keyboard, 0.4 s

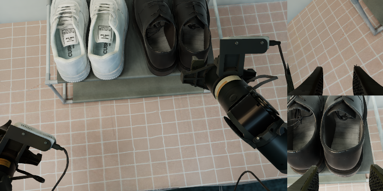R 136 610 261, -12 70 71, 99 10 7, 49. L -296 702 133, -15 67 72, 80 51 -31, 28. Camera 956, 0 96 29, 100 0 0

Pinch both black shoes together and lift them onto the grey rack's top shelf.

R> d1 r1 L> x1
